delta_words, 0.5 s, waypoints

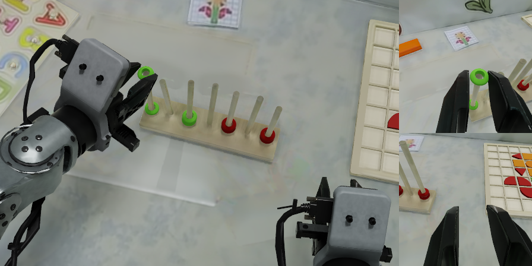R 152 623 170, 11 42 90, 99 0 -12, 25. L -63 594 291, 55 41 73, 80 1 -60, 18. Camera 711, 0 94 35, 100 0 0

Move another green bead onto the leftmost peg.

R right 0 close 1 L right 1 down 8 tipaway 0 close 10
